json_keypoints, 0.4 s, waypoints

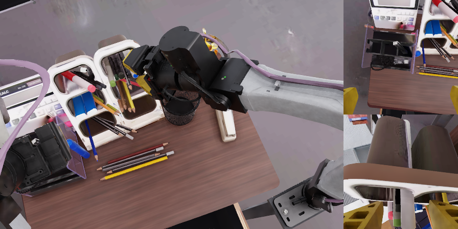R 399 43 171, 65 54 -54, -49 -25 -84, 47. L 272 275 306, 46 0 -89, 1 -100 1, 94. Camera 72 113 793, 31 -15 -94, -43 -90 0
{"right": {"points": [321.5, -21.2, 235.4, 415.4, 51.8, 198.6, 382.9, 35.0, 142.8]}, "left": {"points": [217.4, 275.7, 412.2, 273.3, 218.0, 306.3, 271.7, 332.4, 304.9]}}

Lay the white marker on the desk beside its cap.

{"right": {"points": [321.4, -21.3, 234.8, 404.5, 46.1, 179.4, 393.5, 40.4, 160.6]}}
